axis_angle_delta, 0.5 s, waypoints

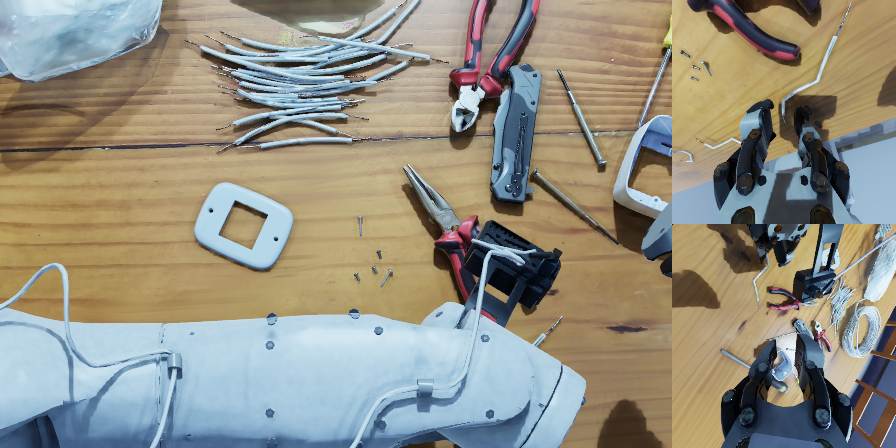R 319 -252 163, 2 63 -77, 73 52 45, 25. L 236 -99 37, 6 -4 -100, -58 -82 0, 26. Camera 216 2 902, 19 -1 -98, -7 -100 0

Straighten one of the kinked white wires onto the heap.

right position: 0.0 0.1 0.0; gripper: 2.6
left position: 0.0 0.0 -1.2; rotation: -0.91 -0.29 -0.30 0.7; gripper: 0.0
